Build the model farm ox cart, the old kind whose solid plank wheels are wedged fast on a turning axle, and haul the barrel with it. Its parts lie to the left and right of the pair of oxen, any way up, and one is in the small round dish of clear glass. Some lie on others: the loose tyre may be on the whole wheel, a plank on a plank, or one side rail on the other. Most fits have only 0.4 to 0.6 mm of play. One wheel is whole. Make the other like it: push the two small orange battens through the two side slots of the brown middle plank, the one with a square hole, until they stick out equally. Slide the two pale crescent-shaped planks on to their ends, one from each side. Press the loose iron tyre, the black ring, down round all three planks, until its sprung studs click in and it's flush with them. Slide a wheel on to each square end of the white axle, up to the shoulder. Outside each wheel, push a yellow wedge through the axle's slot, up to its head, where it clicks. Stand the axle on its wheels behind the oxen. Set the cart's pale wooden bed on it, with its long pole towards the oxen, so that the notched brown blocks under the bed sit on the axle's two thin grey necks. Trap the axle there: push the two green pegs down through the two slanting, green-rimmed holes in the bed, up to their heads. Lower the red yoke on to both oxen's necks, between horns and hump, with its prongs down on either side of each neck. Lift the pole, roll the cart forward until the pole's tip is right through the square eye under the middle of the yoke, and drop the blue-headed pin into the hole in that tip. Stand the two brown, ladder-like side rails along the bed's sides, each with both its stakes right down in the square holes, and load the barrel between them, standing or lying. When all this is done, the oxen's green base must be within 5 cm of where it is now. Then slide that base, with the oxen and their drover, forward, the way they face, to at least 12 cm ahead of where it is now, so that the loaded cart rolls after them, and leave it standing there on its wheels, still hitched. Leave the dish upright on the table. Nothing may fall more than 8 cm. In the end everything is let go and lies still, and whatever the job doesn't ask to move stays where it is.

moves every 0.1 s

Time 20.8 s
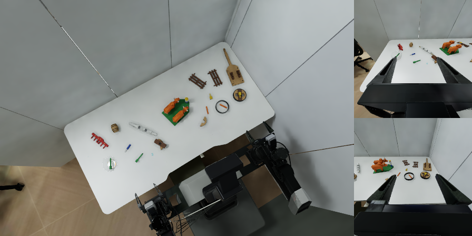C577 R606814308455511588589495546095 L464815230453509588588500547095

R497488507492500502489 L501493504501501492500
R494476515484500503489 L503487507501502484500
R486475523485500501486 L502486510499502484500
R479481527489498500492 L500491512498502487500
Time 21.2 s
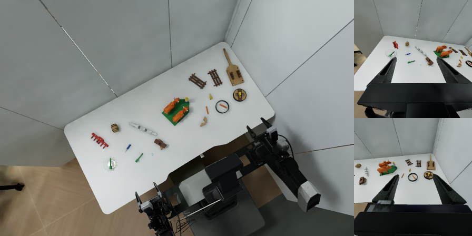C577 R603807314454523586588506546079 L464811232456514589587482546095

R485488532489504499500 L499494512498502487500
R489493520493501499500 L500497508497502492500
R480495517495497500494 L499496511497502492500
R480497525494500500494 L498495515499501489500
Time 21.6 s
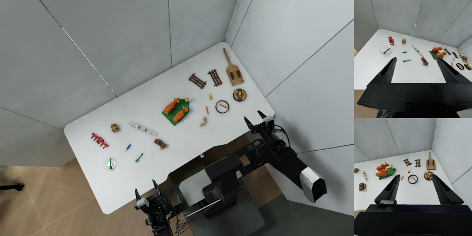C577 R598804324456531584590511542073 L464808236460520589584470545095

R474500530492499499500 L498494518498501488500
R485501520495501499500 L498498512497501492500
R484506518496501499500 L495498514497499492500
R479510521496500500500 L497498520498501489500
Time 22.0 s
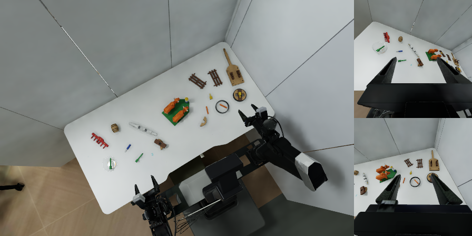C577 R591805332457536583590514541072 L463806241463525589579458544095

R474517525494500499500 L495497523497500488500
R484514516495500498500 L497501516497501492500
R484516514495500498491 L497502518497501492500
R481518517495501499491 L493503522497498489500
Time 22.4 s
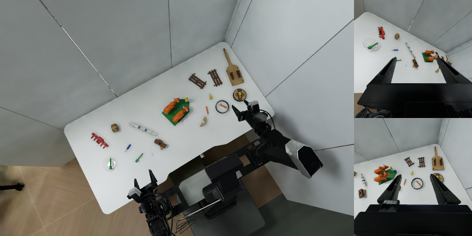C577 R584810339458542581591516539066 L461804248466530589573448545095

R476525519494500498495 L494503527497500487500
R484519512496500498500 L497505519496501492500
R485520509496501499495 L494509518496499492500
R482524509495501499495 L495511523497499489500
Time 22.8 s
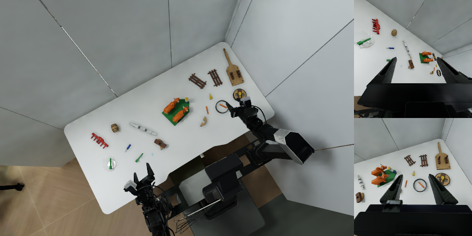C577 R577817345460546579591518536060 L460805256470535589564439546095

R478533510493500497500 L494513527496499487500
R486524506495500498500 L496512519496500492500
R487523503496501498493 L497515518496500492500
R485527501495502498493 L499517520497499489500
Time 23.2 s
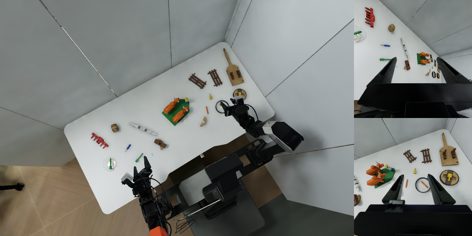C577 R571827347462553576593518533054 L458808264473539588554431548095

R482537499492501497500 L499521524496500487500
R489526499495500497500 L500517516496501492500
R491524496496500497493 L499519514495499492500
R490528493495502497493 L500519516496498489500
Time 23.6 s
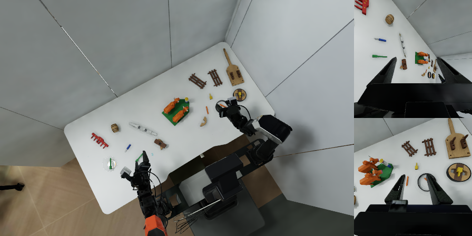C577 R567838346465559573594518530047 L457813270478545587543425550095

R488537489492502495500 L501523519496499488500
R492527492494500495500 L501518513496500493500
R494524489496500495490 L502519510495499492500
R494527485495503495490 L503520511496498489500
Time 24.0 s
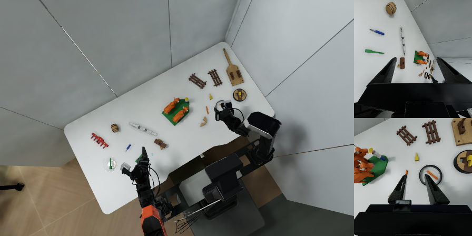C577 R564849342471566569596515525039 L458819275481550585531421553095

R493534479493502493494 L503522514496498489500
R496524486495500494500 L502518509496499493500
R483515490497500493487 L503518507496499492500
R472511491497503491488 L505519508497498489500
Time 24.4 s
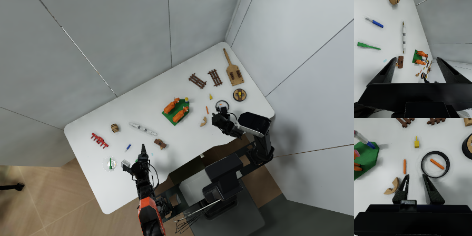C577 R561858337481573565598507520027 L458824279485554583518419556095

R461511489497502491494 L505522509495498489500
R473508493498500494500 L504517506496499493500
R486503497 L506520506495498490500
R498501500 L508525508495496485500
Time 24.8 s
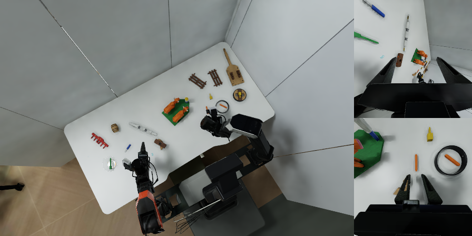C577 R553861334487576563598501520024 L460830281489559580503420559095

L510530507493495483500
L510532504492495483500
L511530502492495483500
L511529501491494484500
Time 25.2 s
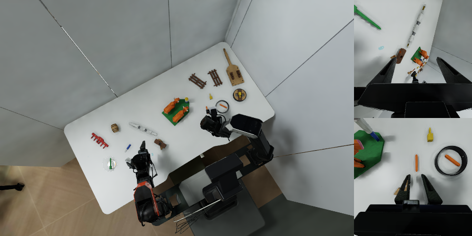C577 R553861334487576563598501520024 L463840283497566575478427564095

L512527499491493484500
L513526497491493484500
L513524497491493485500
L513523497490493485500
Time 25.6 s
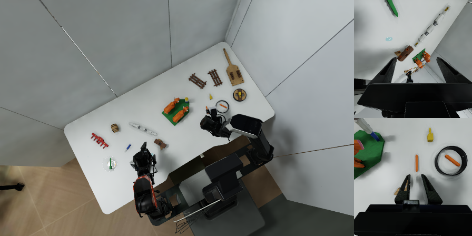C577 R552861334487576563598501520024 L467848282504574568454441567095

L513519500490493485500
L511514504491493486500
L510510507491492486500
L510509507490492486500
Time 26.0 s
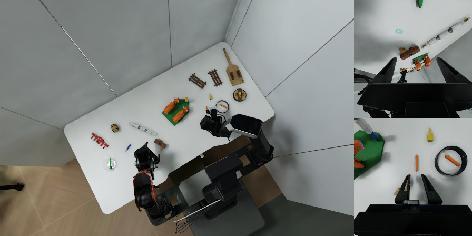C577 R552861334487576563598501520024 L471852284512580559434462565095

L510508507490492487500
L509508507490491488500
L507506505494496493500
L507505504495497494500
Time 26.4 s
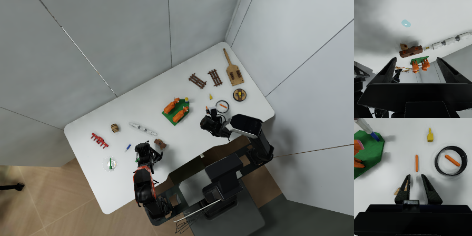C577 R552861334487576563598501520024 L473854286518583553423479560095

L507505503493494492500
L507505504493495493500
L507505504493495493500
L508505503492493492500
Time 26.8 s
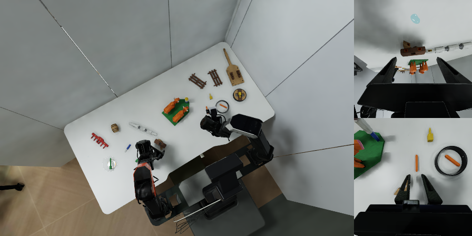C577 R552861334487576563598501520024 L475855287522586547415493552095

L507505503492494492500
L505503502496498496500
L503502501
L502502499
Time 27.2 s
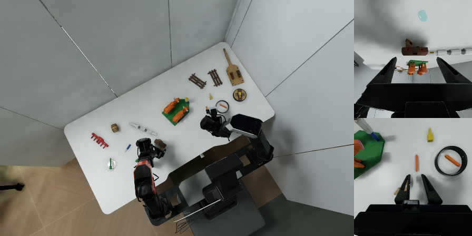C577 R552861334487576563598501520024 L476856288525586544413500549095

L502502499
L501501500
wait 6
L503506503
L504511505
L505513505
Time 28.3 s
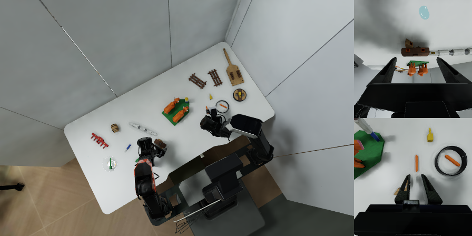C577 R552861334487576563598501520024 L477858290525586544413500550095

L504512504
L504510503
L503509503
L502508503
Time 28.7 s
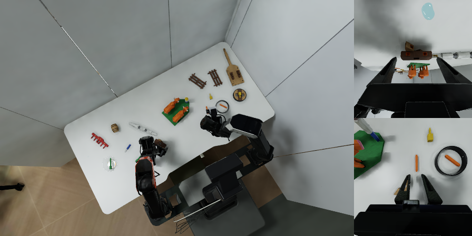C577 R552861334487576563598501520024 L479861291525586544413500550095

L502508503
L502507502
L501505501499500500460
L500502500499500500460
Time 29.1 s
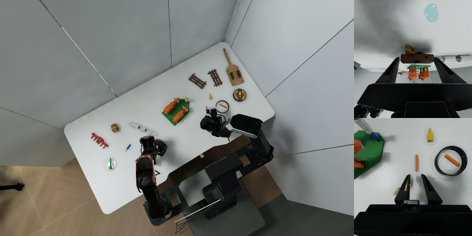C577 R552861334487576563598501520024 L479864292525587543413500550081

L500501500500500501460
L500500500500500501460
L500500500500500500460
L500500500500500500460
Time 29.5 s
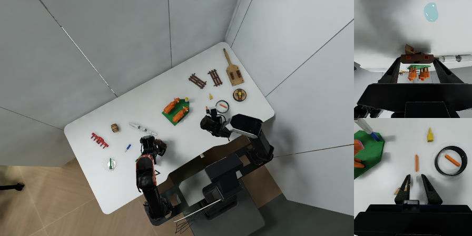C577 R552861334487576563598501520024 L479864292525587543413500550075

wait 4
L502487500
L504473501
L518478505501507500490
L530486512504514500490
